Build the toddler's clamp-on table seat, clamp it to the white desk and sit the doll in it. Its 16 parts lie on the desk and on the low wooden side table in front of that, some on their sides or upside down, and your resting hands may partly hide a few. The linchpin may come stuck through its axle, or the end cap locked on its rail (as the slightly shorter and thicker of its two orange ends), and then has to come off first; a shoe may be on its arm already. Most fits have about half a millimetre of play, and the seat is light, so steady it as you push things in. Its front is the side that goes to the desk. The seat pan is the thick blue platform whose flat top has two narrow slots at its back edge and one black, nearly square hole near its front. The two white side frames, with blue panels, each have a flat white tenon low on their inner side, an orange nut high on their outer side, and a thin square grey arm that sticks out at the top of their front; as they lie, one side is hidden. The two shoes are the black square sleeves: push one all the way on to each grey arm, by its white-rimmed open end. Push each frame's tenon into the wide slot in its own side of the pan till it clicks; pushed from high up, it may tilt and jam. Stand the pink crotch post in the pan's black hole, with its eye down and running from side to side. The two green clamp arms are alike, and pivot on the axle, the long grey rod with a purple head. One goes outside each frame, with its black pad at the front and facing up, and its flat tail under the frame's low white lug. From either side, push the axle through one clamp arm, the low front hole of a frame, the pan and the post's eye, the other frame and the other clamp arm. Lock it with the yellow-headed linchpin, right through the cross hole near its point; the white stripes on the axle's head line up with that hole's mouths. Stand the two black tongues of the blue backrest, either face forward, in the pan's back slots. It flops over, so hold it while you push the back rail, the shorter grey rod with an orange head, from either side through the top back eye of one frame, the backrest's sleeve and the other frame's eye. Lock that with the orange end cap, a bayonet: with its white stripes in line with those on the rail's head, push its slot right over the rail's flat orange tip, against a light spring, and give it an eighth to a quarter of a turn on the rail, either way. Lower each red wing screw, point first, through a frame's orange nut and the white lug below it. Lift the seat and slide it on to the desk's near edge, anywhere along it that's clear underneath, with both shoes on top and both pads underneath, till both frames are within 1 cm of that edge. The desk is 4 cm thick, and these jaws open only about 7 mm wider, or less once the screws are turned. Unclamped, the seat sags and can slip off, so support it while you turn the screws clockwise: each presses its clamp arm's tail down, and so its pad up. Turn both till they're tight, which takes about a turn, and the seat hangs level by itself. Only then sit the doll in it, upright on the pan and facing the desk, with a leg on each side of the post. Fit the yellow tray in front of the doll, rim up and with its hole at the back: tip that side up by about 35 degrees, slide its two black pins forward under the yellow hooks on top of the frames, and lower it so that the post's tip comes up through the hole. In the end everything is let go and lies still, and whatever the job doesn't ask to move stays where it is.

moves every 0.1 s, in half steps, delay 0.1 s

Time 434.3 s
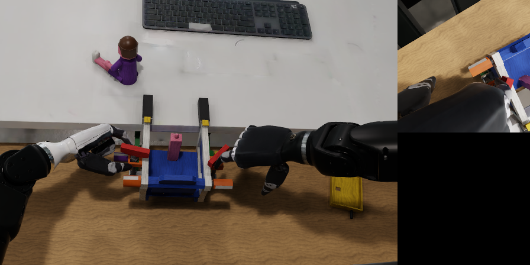C554 R539676351487598484410495544085e617605328 L488678360587548486516499599024e445645283

R534488504
R525466508
R516448505e526476496
R508460507e516486495
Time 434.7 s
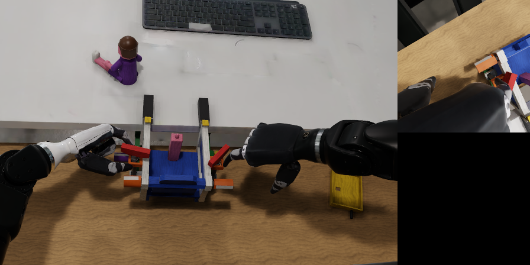C554 R542671351486598483410494544085e621603327 L488678360587548486516499599024e445645283

R506484504
R510502501
R510506499
R510506501
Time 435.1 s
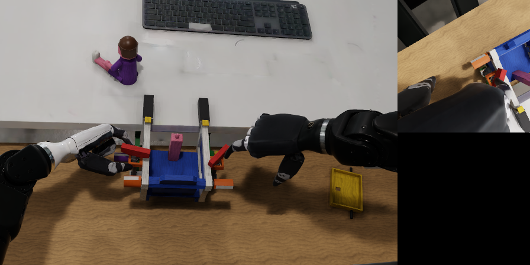C554 R542667352485598484410493544085e623601327 L488678360587548486516499599024e445645283

R510506501
R508504501
R506502500
hold
hold
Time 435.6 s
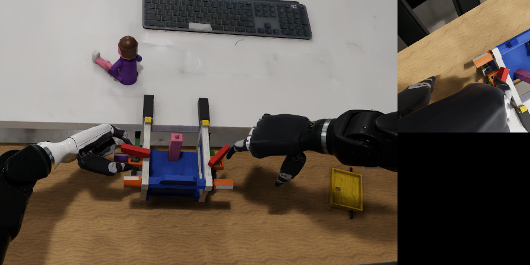C554 R543667352486598484410494544085e623601327 L488678360587548486516499599024e445645283

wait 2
R500522498
R498544496
R496550494
R495546492
